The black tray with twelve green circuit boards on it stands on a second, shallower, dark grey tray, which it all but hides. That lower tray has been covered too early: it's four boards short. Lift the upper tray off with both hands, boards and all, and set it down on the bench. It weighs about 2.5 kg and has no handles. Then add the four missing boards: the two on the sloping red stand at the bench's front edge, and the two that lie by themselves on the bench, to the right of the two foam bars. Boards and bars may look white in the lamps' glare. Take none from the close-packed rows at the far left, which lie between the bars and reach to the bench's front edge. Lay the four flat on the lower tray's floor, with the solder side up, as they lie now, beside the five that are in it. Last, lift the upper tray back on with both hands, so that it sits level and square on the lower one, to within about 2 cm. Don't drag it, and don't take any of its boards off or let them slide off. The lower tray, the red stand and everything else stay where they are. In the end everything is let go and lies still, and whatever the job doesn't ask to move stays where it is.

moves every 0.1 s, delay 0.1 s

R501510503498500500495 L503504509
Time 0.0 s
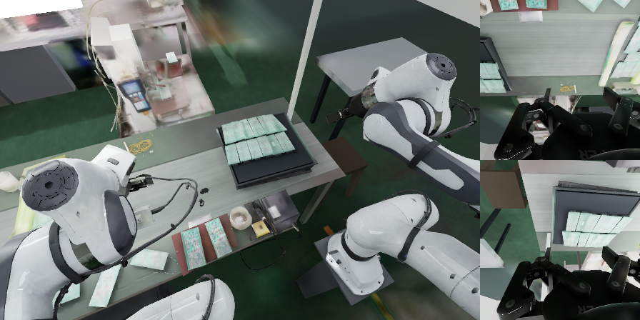C554 R583639396480586547408501460087e627599250 L419642326481587545408500461088e486599191

R502521506496500500495 L506509517499500499500
R503531511493501499490 L510515528499501498495
R503531513493501499494 L511515531499501498495
R503531512493501499490 L511514532499500499494
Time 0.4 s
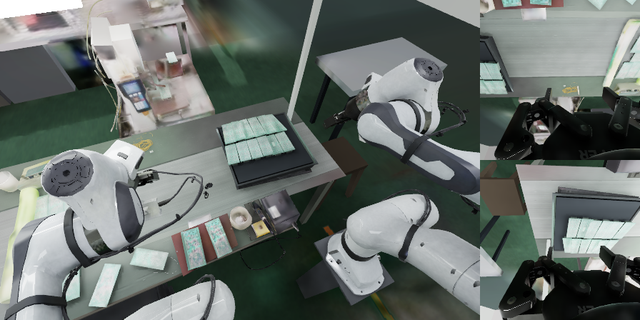C554 R583648398481589540408498461078e626594255 L422646333483588544407501462085e483594196

R504531512494500500494 L512514531499500499500
R504532511494500500489 L511515532499501498495
R503532512493501500494 L511515531
R501531512493501500490 L511515531499500498494
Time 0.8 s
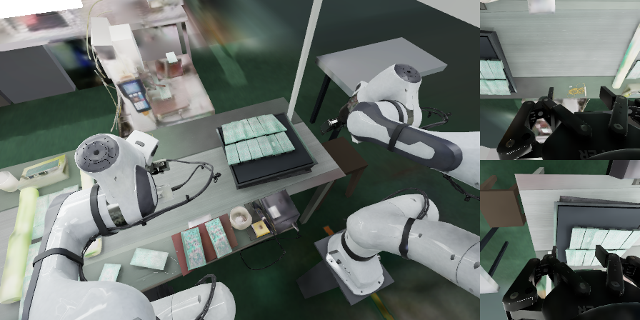C554 R585662402482593532408496462066e623585266 L426653346485589543407502463078e477584207

R501531512493500500494 L512515531
R502531512493500500489 L511515532499501498494
R502531512493501500494 L511515532
R502530512494501500490 L511515531499501498494
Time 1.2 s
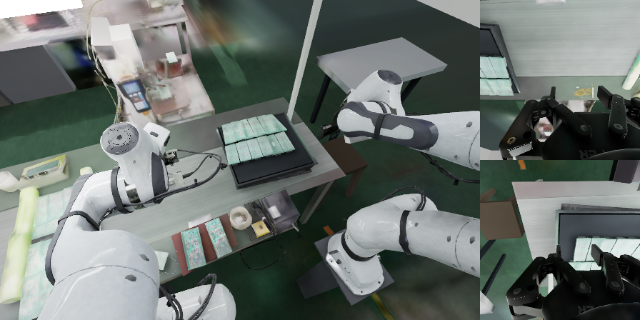C554 R586675406484596522407492464054e620577281 L431659358487590542407503464072e472577220

R502530512494500500494 L512515531499500499500
R502528511494500500491 L511515531498500498494
R501526511494500500495 L511515532
R501523509495500500492 L511515532499501498495
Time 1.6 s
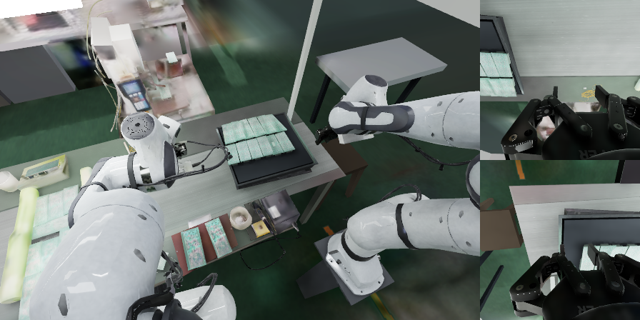C554 R587687410485598513407490465043e616572296 L435665370489591540407504464065e469572235

R501522508495501500500 L512515531
R502519508496501500494 L512515531499501498495
R501518508496500500500 L511515531
R501517507497500500494 L511515532498500498495
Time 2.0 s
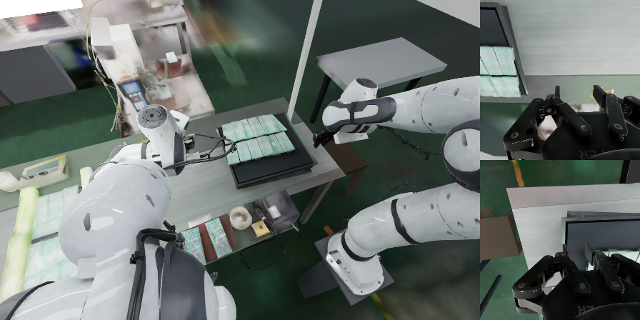C554 R588696413485599506406488467035e612571308 L440672383491592539406506466059e466571250

R500516506497500500500 L511515531
R500514506497500500495 L511515531499501498495
R501513506497500501500 L511515531
R501512506497501501500 L511516531499500498495
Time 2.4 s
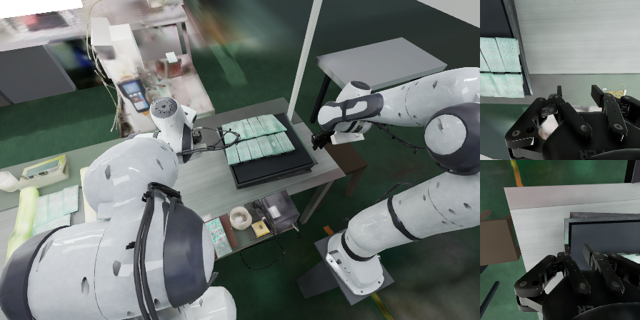C554 R588703415486599502406487468029e609571317 L444678395494593537406508466053e463572265

R501511505 L512516532498500498500
R500510504498500500500 L511515531498501499495
R500509504498500500500 L510515531499501499500
R500509504498500500494 L511515530499500499494
